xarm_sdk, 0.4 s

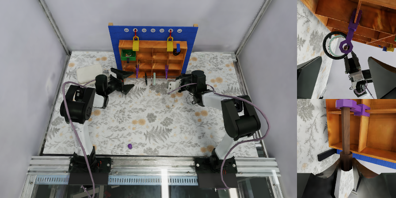R 462 -165 116, 75 48 -46, 52 1 85, 21. L 446 121 117, 73 -65 -20, 25 -2 97, 89. Camera -176 25 981, 50 0 -87, 0 -100 0
right.set_servo_cartesian([462.0, -165.0, 115.9, 118.2, -14.1, 115.4])
right.set_gripper_position(190)
left.set_servo_cartesian([446.1, 121.1, 117.0, 101.8, 8.7, 50.4])
left.set_gripper_position(818)

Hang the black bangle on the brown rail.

right.set_servo_cartesian([464.4, -145.3, 116.0, 118.0, -14.8, 115.2])
right.set_gripper_position(81)
left.set_servo_cartesian([446.0, 121.2, 116.3, 102.1, 8.9, 50.5])
left.set_gripper_position(822)
